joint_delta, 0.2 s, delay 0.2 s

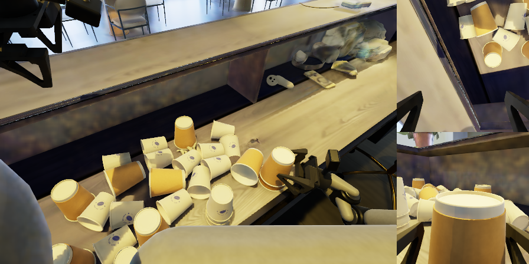R joints -18 57 -66 -73 84 -68 -80, 398 -186 95, 29 93 23, 95 -30 3, 84. L joints -78 101 -46 -137 9 40 -86, 384 315 416, 19 10 -98, -96 -19 -21, 89. Torso joints 640. Base. Camera 62 60 574, 70 0 -71, 0 -100 0

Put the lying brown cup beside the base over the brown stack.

R451533453468454498557501 B500500500
